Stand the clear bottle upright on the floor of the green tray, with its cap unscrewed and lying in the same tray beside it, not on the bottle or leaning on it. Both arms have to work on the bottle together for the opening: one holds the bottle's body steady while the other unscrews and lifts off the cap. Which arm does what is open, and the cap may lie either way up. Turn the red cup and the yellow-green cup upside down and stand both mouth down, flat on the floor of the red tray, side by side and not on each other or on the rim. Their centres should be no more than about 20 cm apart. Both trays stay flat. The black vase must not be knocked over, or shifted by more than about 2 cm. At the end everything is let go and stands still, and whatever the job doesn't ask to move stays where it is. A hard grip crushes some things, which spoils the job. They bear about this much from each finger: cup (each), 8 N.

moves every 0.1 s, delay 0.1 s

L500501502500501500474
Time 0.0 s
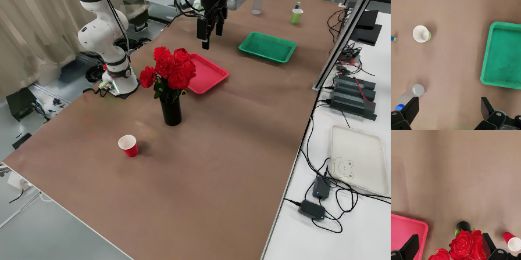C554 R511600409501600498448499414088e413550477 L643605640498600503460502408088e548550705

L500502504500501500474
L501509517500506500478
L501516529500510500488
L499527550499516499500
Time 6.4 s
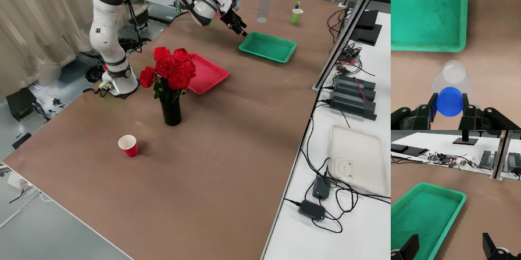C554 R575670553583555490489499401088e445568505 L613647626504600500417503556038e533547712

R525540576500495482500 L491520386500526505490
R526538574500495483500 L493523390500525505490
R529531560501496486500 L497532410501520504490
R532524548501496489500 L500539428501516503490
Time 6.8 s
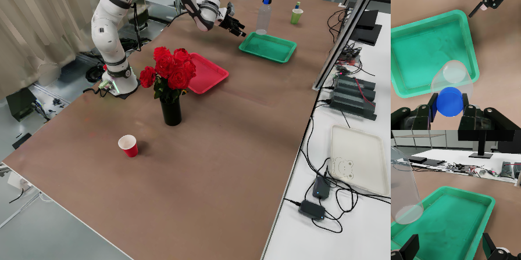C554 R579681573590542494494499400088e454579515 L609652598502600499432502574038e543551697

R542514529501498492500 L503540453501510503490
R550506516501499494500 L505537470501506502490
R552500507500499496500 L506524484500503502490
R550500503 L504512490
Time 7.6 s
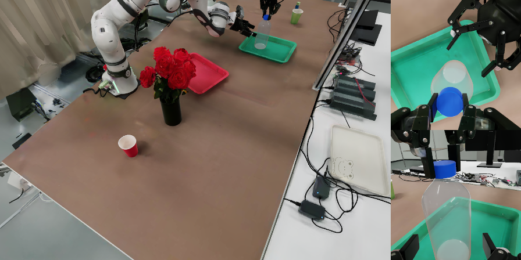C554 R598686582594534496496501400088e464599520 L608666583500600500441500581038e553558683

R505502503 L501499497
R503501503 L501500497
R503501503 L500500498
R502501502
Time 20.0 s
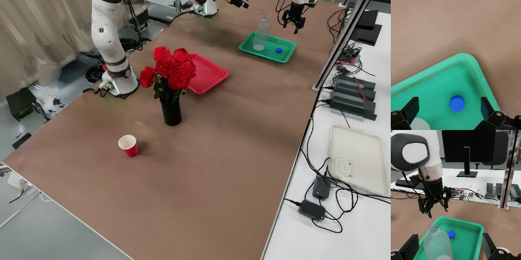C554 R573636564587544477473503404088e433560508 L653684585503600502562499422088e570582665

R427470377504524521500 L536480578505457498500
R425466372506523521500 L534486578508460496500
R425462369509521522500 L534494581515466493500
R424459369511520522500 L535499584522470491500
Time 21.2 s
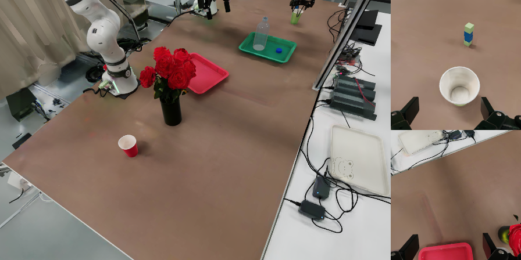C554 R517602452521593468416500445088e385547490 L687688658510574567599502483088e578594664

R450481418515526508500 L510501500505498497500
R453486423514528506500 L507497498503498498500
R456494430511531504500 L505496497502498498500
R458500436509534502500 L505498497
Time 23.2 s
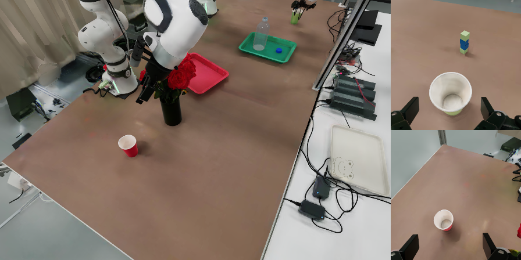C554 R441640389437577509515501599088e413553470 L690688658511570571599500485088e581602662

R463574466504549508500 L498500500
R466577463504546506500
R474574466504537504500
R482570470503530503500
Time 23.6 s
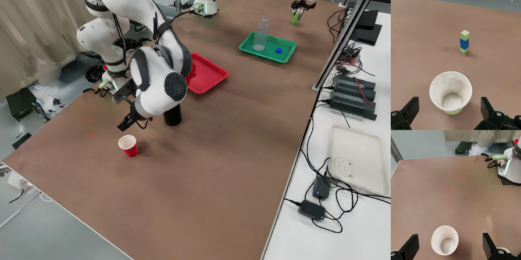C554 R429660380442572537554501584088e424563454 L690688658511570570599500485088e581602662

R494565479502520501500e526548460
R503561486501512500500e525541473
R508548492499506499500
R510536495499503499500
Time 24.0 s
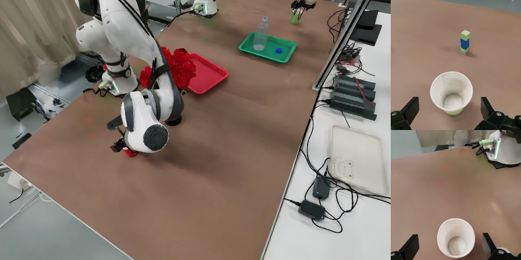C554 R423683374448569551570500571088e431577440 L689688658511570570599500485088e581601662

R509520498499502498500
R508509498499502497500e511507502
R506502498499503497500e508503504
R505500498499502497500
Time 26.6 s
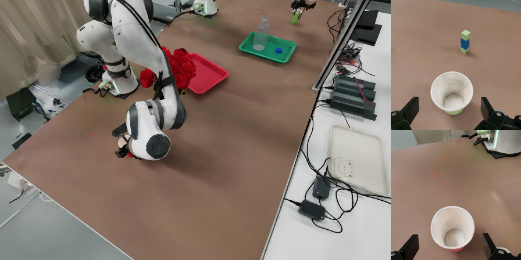C554 R425688374450570551572500570088e435581440 L689688658511570570599500485088e581601662

hold
hold
hold
hold
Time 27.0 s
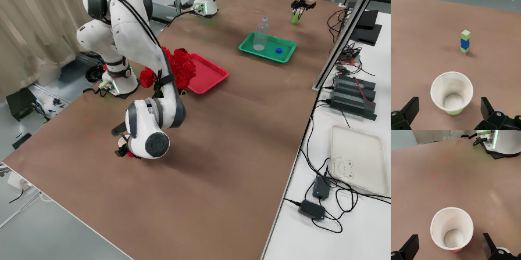C554 R425688375451571551572500570088e435580440 L689688658511570570599500485088e581601662

hold
hold
hold
R500500498
R500500498
R500500498
R501500498
R501501498
R501501498
R500500498
R500500498
R500500498
R500500498
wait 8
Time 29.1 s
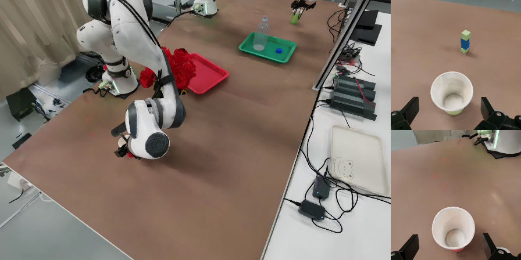C554 R424688374450571550571501570088e435580440 L689688658511570570599500485088e581601662

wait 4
R501500502
R501500503
R501500503
R500500502
R500499502
R500499502
R500499502
R500499502
hold
R498501503 L501501503
R497502505 L501502505
R489505512 L503506516
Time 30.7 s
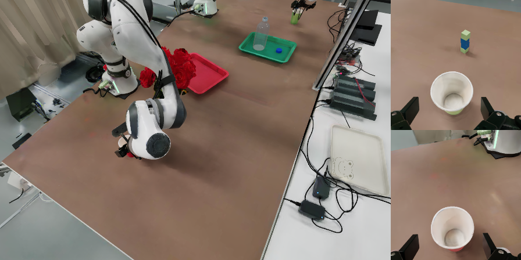C554 R425688374450570551571500570088e435580440 L689688659511570570599500485088e581601662

R481509519 L504510527
R475511524e502484518 L504513535
R472511527e502480522 L503514538
R479507524498499497500 L501510530
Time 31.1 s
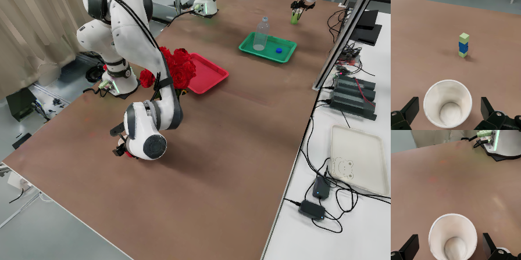C554 R419691378449568552572501569088e435580441 L692692666512569571599499484088e581601663

R489505520499499496500 L498505520497500502500
R497502514499499495500 L496499509497500502500
R500500508499499495500 L495495503497500502500
R501500505498499495500 L495494500
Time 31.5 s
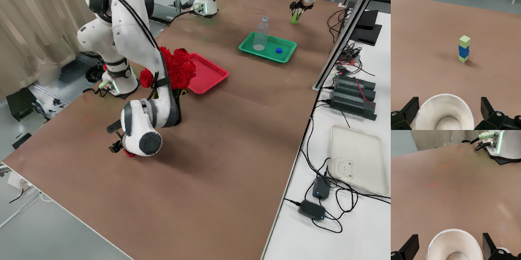C554 R415693383448567552572502569088e436578444 L693695672512569571599499485088e582600664

R502499504498499495500 L495495500
R502499503498499495500 L495496500
R502499503499499495500 L495497500
R502499503499499495500 L495497499
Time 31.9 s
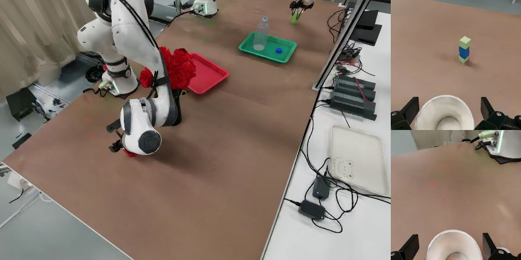C554 R415693383448568552572502569088e436577444 L693694672511570571599499485088e582599664

R501499503500499497500 L496498499
L497499499
hold
hold
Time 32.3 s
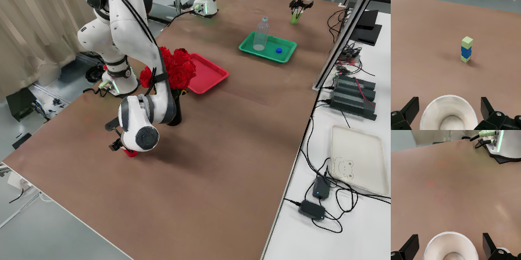C554 R415692384450570551571500570088e435575446 L692693672511571570599500485088e582597665

R500502498 L502502501
R500501498 L502501501
R500501498 L502501500
R500501498
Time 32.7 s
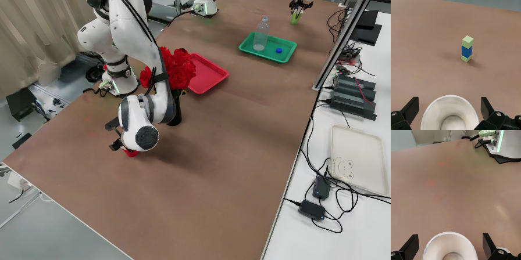C554 R415692385451570551571500570088e435575446 L691694672510571570599500485088e582597665

R500501498
R500501498
R500501498
R500501498
R500501498
R500501498
R500501498
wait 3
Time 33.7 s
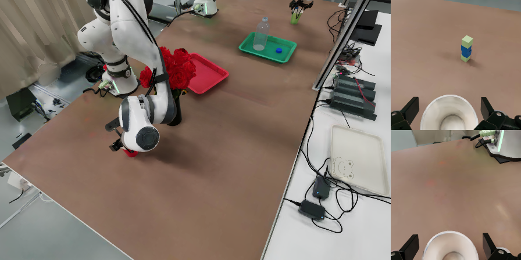C554 R415693384450570551571500570088e435575446 L692694672511571569599500485088e582597665

hold
hold
hold
hold
hold
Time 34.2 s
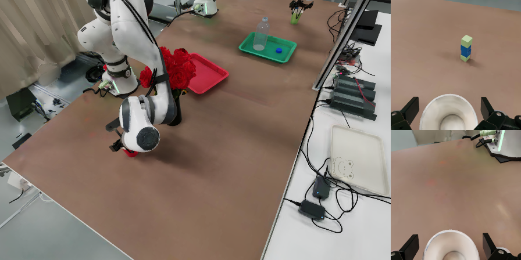C554 R415693384450570551571500570088e436575446 L692694672511571569599500484088e582597665

hold
hold
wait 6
R500499500500500500483 L499499501501500500483
R500500500500500500483 L499499500501500500483
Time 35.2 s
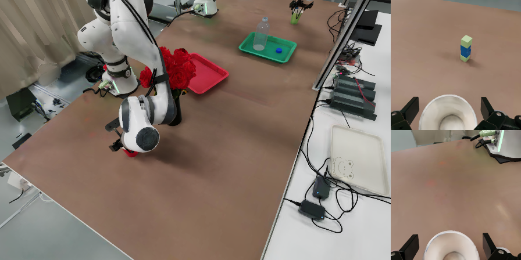C554 R415693384450570551571500570087e435575446 L692694672511571570599500485086e582598665

R500500500500500500487 L500499500501500500487
hold
hold
hold
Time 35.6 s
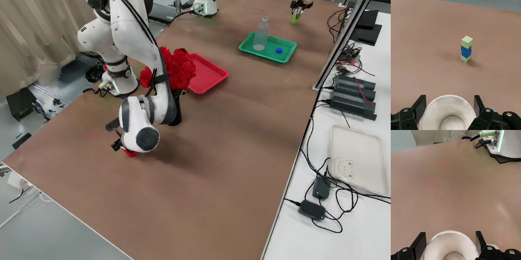C554 R415693384450570551571500570072e435575446 L692694672510571570599500485071e582598665

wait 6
L499500500
R500503500 L499504500
R500505500 L499507501
R500508500e510506502 L500510501
R500511500e512509502 L500513500
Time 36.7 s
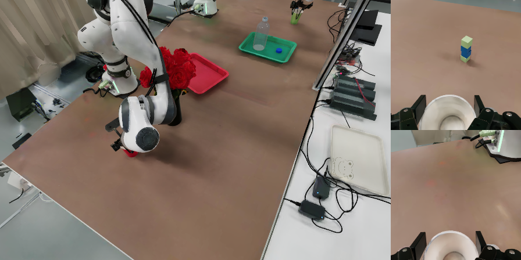C554 R416693384451570551572499570072e436576446 L692695672510570571599501485071e582599665

R499511500 L501512499
R499510498 L502510498
R500508497 L502508497
R500506496 L502507497
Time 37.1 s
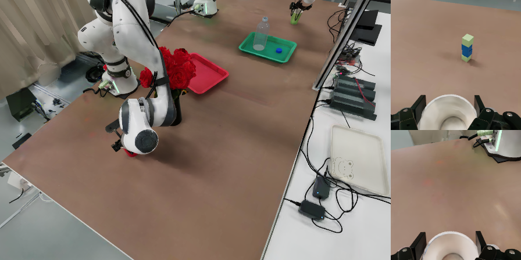C554 R415695385451570553572498569072e437577445 L691696673510569571599502484072e582600664

R500504495 L501507497
R500504495 L501507497
R500503496 L501507497
R500503497 L501506497
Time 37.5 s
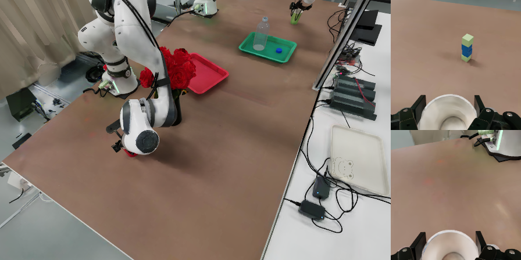C554 R415695385451570552572499569072e438578445 L691696673510569572599502484072e582600664

R500503498 L501506497
R500503499 L501506498
R499503499 L501506498
R499503500 L501506498
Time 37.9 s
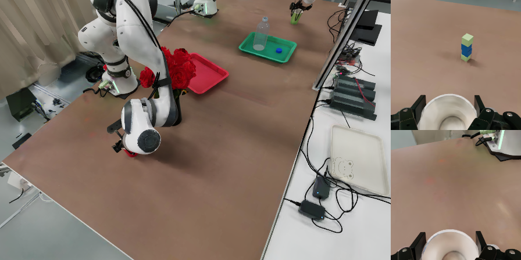C554 R415696384450570551571500570072e439578446 L692697673511569571599501485072e582600664

L500505498
L500505498
L500505498
R500502501 L500505498
R500503501 L500505499
R500504501 L500505499
R500505501 L499505499
R500504501 L499504499
R500504501e505503502 L499504499
R500504501e505502502 L499504499
R500504500 L499504499
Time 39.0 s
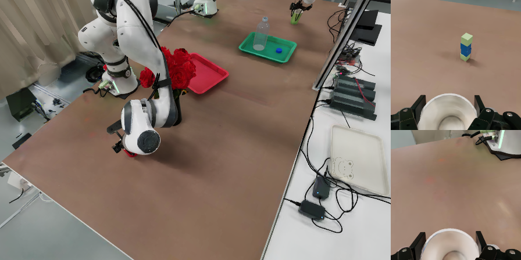C554 R415696384450570551572500570072e439579446 L692697673511569571599500485072e582600664

R500503500 L499504499
R500503500 L499504499
R500503500 L499504499
R500503500 L499504499
R500500500 L499501499
R500496500 L499498499
R501485500 L499487499
R501474500 L500476498
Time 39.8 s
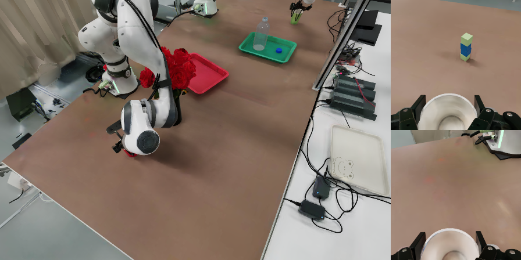C554 R415696384450570551572500570072e440579446 L692697673511569571599500485072e583600664

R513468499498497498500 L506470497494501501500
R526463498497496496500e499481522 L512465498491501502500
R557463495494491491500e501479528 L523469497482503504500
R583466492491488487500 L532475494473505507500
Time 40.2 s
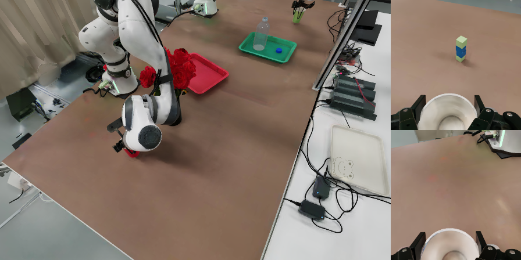C554 R419692381450573547570501572072e440577449 L695692671513572568599498484072e583598666

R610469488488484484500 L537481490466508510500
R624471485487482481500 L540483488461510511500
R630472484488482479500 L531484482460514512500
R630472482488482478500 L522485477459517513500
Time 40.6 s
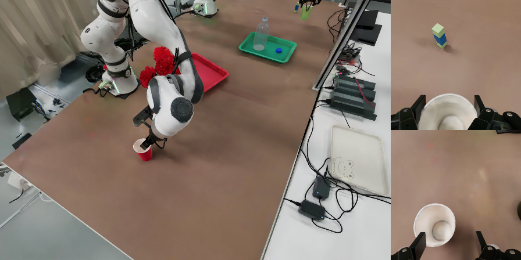C554 R452686376458586528556501583072e443574457 L707689668510591541598499478072e590595677

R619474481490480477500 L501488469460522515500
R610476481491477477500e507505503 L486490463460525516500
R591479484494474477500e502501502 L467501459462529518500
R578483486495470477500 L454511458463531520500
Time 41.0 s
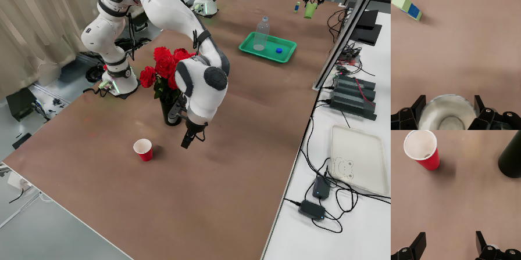C554 R495679369480598506533501594072e446574460 L709690660497600495591501458072e598595692

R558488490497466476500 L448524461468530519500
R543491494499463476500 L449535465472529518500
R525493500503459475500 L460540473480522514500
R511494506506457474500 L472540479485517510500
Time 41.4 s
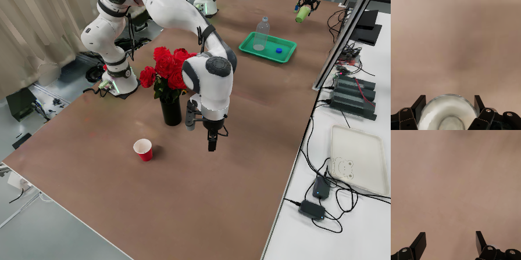C554 R512679363504600499496502600072e444574458 L694701651474592472577503436072e602600698

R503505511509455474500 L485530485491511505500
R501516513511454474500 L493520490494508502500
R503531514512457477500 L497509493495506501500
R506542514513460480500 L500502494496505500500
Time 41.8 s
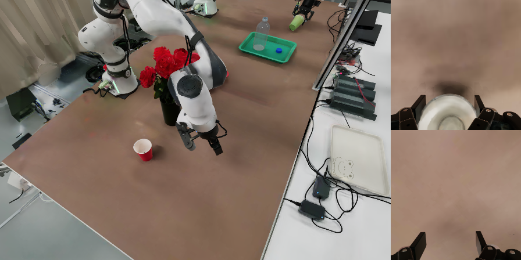C554 R513683363525596511458500591072e439575451 L690712649468589469573503432072e604607699

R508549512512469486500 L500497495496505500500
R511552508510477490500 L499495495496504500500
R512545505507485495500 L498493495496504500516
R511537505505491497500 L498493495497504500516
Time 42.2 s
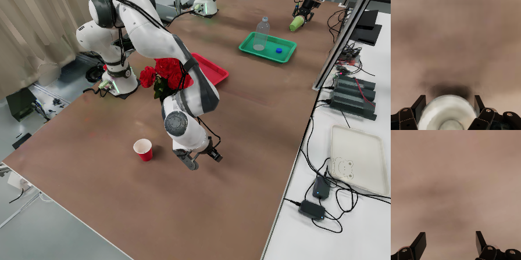C554 R513700365533590528434501575072e438583440 L691713649468589469573503432073e605609699

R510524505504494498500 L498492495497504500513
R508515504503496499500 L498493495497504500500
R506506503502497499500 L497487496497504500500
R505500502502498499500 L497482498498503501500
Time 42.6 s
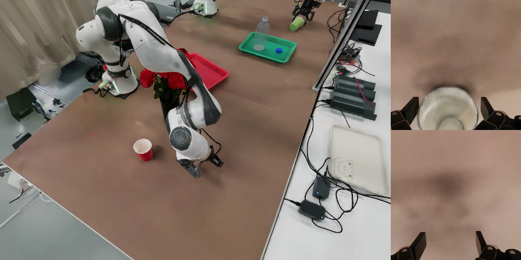C554 R514711366532589531430500572072e441592436 L691712648468589467572500430088e605609699

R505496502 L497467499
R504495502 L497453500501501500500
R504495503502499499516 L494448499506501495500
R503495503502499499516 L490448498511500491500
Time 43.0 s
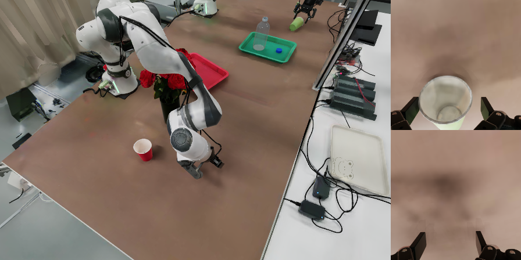C554 R514711366532589531430500571075e441592436 L693703646468589467570498429088e603604697

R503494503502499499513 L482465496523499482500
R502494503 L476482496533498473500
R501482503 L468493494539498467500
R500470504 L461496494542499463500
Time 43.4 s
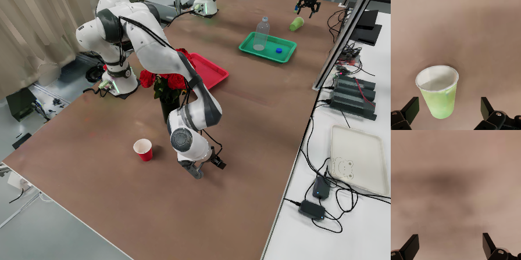C554 R515711365533589531430501571088e440592436 L694696642487598484570498429088e595592691

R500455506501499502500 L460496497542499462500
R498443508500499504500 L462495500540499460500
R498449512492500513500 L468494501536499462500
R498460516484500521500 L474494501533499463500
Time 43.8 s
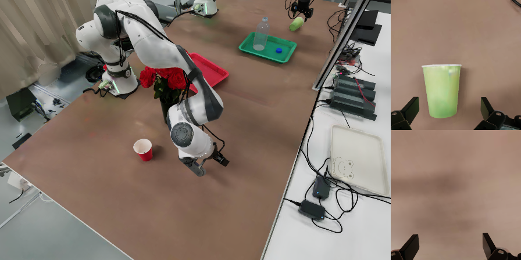C554 R518699364533590529429503571088e441588440 L683697636530590533569503428088e575582670

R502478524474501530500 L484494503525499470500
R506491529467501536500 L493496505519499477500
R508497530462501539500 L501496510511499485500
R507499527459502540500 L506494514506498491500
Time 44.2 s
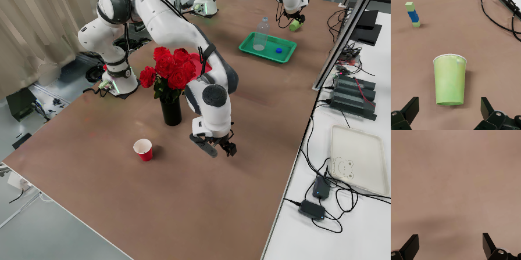C554 R522694370501600502428499569088e449584454 L677698633550571550569502428088e562584658

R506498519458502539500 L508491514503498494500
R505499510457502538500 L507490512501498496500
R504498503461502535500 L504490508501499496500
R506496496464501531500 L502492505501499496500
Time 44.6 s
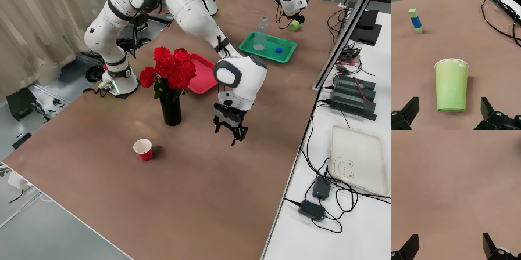C554 R525696380464587466428497570088e462591472 L679697635552568552570501429088e561586657

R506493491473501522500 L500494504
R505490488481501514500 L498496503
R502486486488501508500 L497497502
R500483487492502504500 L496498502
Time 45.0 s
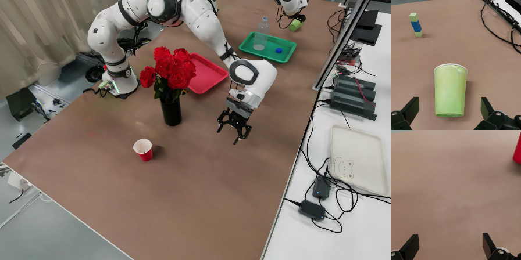C554 R526699380450571451428498569088e470604479 L680696635553566552570500429088e561586657

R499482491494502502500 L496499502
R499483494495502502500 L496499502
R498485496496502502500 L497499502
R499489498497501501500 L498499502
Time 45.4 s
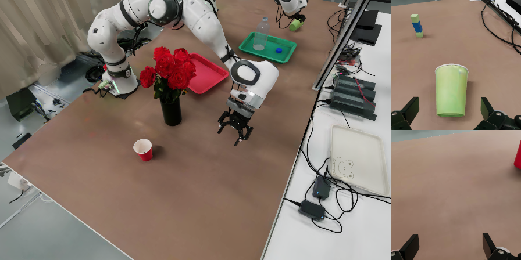C554 R526696378449568448429499570088e470606479 L679696636553566553571500429088e561586656

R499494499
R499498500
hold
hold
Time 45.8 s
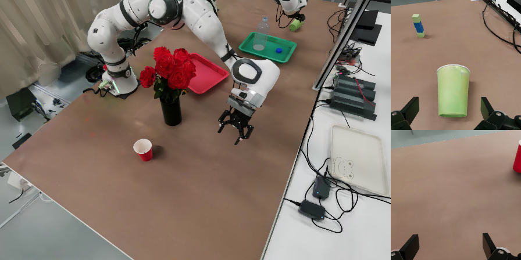C554 R526694377448567447429500570088e470606479 L679695636553566553571500429088e561585657

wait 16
R499499499501502499500
R498498497502503498500
R494496490508511492500
R490494483513519486500
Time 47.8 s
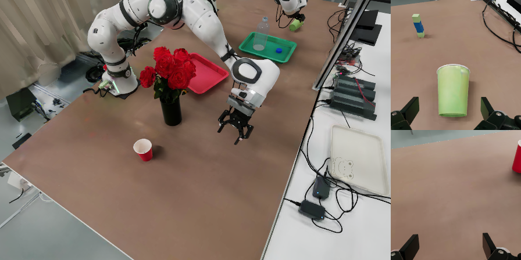C554 R526694377448567448430501571088e470605477 L679695636553566553571500429088e561585657

R485489471519531475500
R483484461522539466500
R480480454521546458500
R479477453518549454500
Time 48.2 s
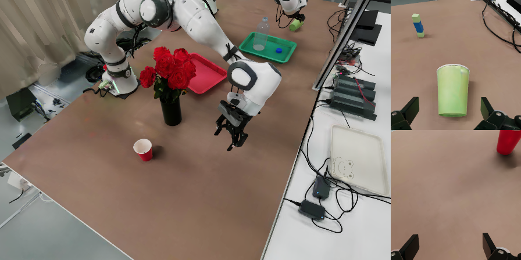C554 R518690367457588479460502592088e463599464 L679695636553566553571500429088e561585657

R476478460512549456500
R474482467506549460500
R465489482502548471500
R456493493500546481500
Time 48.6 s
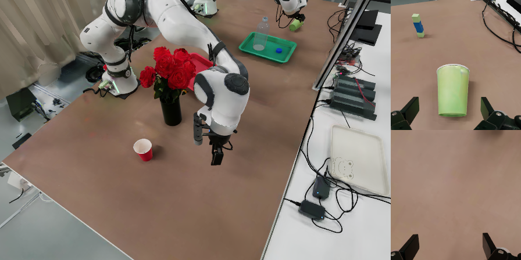C554 R509683352489599498505502600088e452589452 L679695636553566553571500429088e561585657

R442497505502543496500
R430499511504541506500
R417501518510538517500
R407502523517536526500
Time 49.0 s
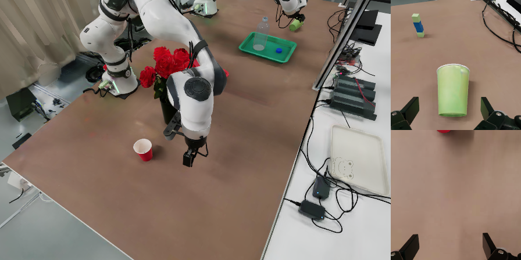C554 R487683354491599507551499586088e446579452 L679696636553566553571500429088e561585657

R402503524523533530500
R401504520526532532500
R411509512526527530500
R420513505525524527500e502571443
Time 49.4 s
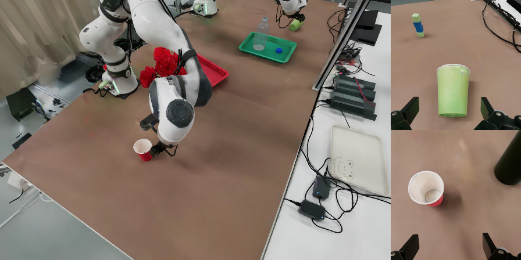C554 R460682366473589537574495567088e444582448 L679696636553566553571500429088e561585657

R444515499519516520500e503568453
R465515495513511515500
R489512492507505509500
R502507491503501505500
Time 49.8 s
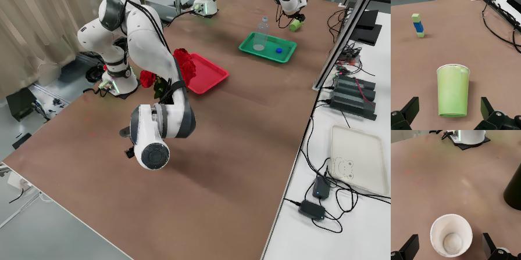C554 R439685370466571562587498550088e443594437 L679696636553566553571500429088e561585657

R508504490
R508502490e506521495
R506502490e505518495
R505503490
